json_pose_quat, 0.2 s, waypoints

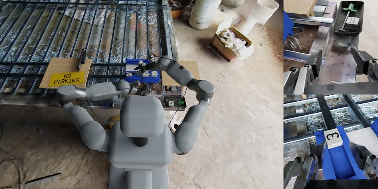R 635 62 183, 20 74 -65, 96 -27 0, 48. L 458 -86 108, 22 -69 -69, -96 -29 -1, 55. Camera -197 8 1206, 51 -1 -86, 2 -100 3
{"right": {"position": [0.635, 0.062, 0.183], "rotation": [0.256, -0.724, -0.547, -0.335], "gripper": 0.048}, "left": {"position": [0.458, -0.086, 0.108], "rotation": [0.232, 0.736, -0.549, 0.322], "gripper": 0.055}}

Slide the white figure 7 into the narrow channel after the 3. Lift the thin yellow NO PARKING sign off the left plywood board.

{"right": {"position": [0.632, 0.052, 0.185], "rotation": [0.241, -0.747, -0.514, -0.346], "gripper": 0.054}, "left": {"position": [0.459, -0.057, 0.114], "rotation": [0.222, 0.756, -0.518, 0.332], "gripper": 0.056}}
